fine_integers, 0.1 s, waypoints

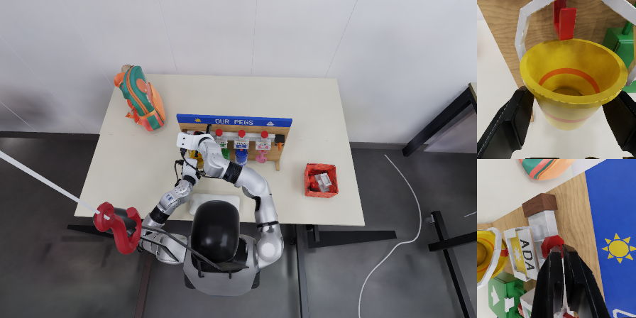R 405 119 260, 72 41 -56, 67 -19 72, 0. L 366 126 115, 92 -22 -33, -23 -97 -1, 59. Camera -107 -45 1069, 46 1 -89, 4 -100 1
40542,11901,25997,18217,18225,13167,0,36624,12647,11545,24453,-2937,17360,5911

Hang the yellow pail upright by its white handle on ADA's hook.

40542,11901,25997,18217,18225,13167,0,37352,12676,11651,24455,-2932,17385,1826
